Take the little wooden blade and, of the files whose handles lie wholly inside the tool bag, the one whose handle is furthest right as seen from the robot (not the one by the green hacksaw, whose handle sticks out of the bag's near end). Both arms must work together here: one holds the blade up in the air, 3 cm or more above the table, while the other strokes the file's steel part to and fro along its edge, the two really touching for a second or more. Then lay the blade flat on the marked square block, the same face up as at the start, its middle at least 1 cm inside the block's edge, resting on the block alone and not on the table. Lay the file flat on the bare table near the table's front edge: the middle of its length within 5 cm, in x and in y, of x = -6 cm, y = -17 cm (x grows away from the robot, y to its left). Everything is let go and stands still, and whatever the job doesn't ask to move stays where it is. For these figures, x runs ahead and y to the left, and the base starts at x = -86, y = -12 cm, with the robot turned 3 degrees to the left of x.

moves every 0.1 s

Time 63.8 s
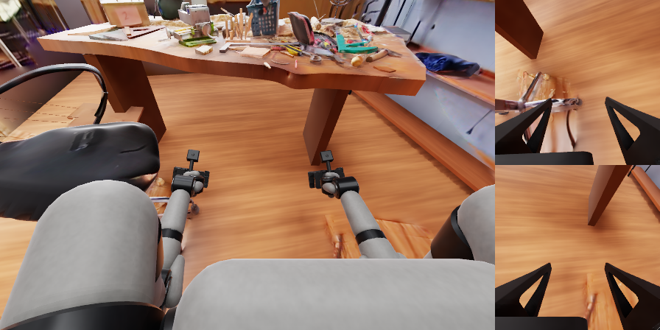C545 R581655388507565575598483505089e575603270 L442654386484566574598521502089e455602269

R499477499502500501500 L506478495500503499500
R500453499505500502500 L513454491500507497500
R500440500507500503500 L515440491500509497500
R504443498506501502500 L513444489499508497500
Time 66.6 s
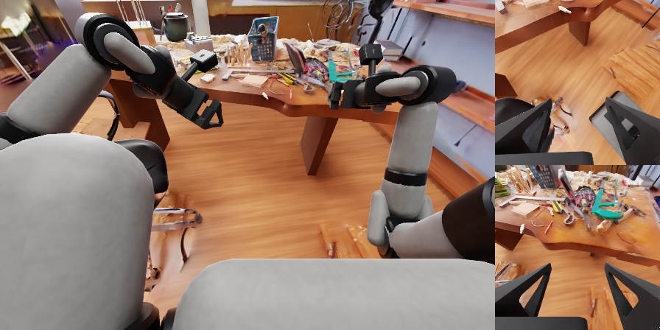C546 R571568383497552585600500504089e575591287 L476569356538578550576504436089e416553274

R500491501494500500500 L507491493495506504500e494446494
R499490502494500500500 L503490493495506505500
R500489500495501499500 L500484500499502503500
R501490497493503499500 L497489502e495462492
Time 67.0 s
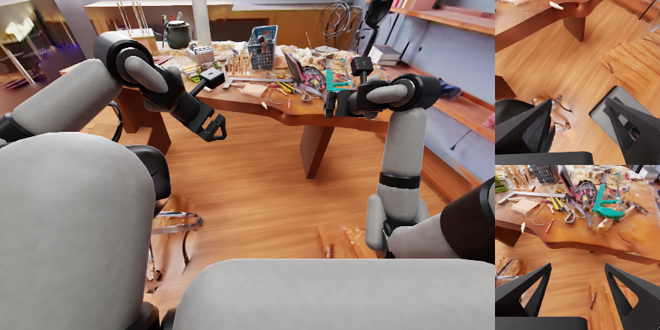C546 R571575384498558582600500503089e575592287 L478576357538581544572504431089e415548275

R500491501494500500500 L506488494496506504500e499451500
R499491501494500500500 L502489494496506505500
R500490499495501500500 L500482501500503503500
R501490497494503499500 L499490501
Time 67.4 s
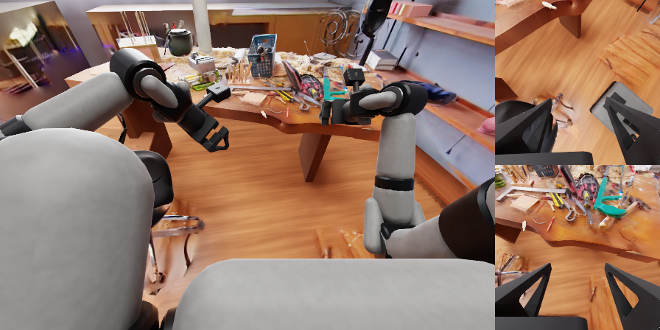C547 R570583383497563577600500503089e575594285 L480585354536584540569505428089e415546272

R500491501494500499500 L507489492495506504500e503461504
R498491501494499500500 L507491492495506504500e503460504
R500489499495501500500 L501483502500502502500
R500489498494502500500 L498487506
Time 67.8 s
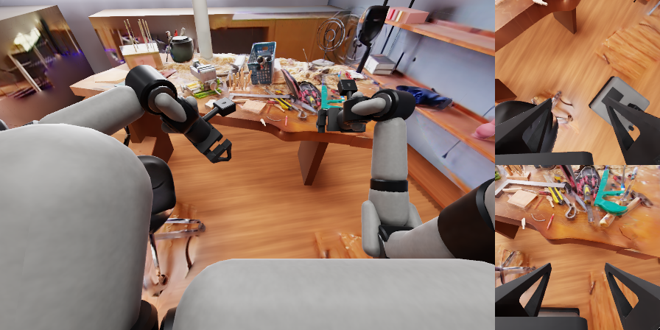C546 R568593382498569573600501502089e571596283 L479595352536587535564504424089e413547274

R498489501494499500500 L505488495496506504500
R499490500494500499500 L507491492495506504500
R500488498493502499500 L506487498499503502500e503467504
R499485502494499500500 L506482498498506504500e506461509
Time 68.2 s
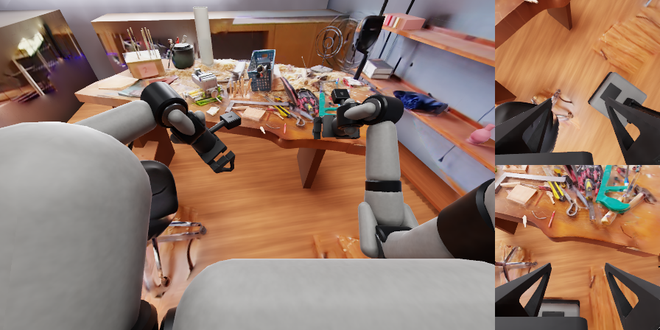C546 R565598385499575567600501501089e567593285 L479601353534590527558502419089e412545279

R499489501493500500500 L504486495496506505500
R500488500494502499500 L504483502500503502500
R501487498495503498500 L501490502
R498486501494500499500 L505489495496505504500
